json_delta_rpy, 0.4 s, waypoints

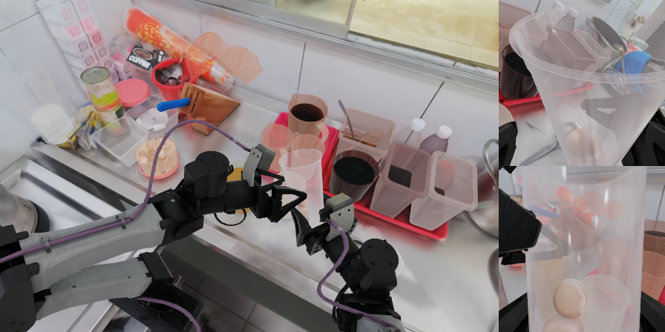R 280 -8 220, 58 82 -2, 82 -58 -1, 68. L 278 41 251, 69 -70 -19, -53 -67 52, 89. Camera -60 -49 767, 54 29 -79, 48 -88 0

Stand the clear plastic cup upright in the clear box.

{"right": {"position": {"x": 0.0, "y": -0.4, "z": 0.2}, "rotation": {"roll": 0.0, "pitch": -0.2, "yaw": 0.4}, "grip": 0.74}, "left": {"position": {"x": 16.8, "y": -11.3, "z": 19.8}, "rotation": {"roll": -1.5, "pitch": -2.9, "yaw": 1.1}, "grip": 1.00}}
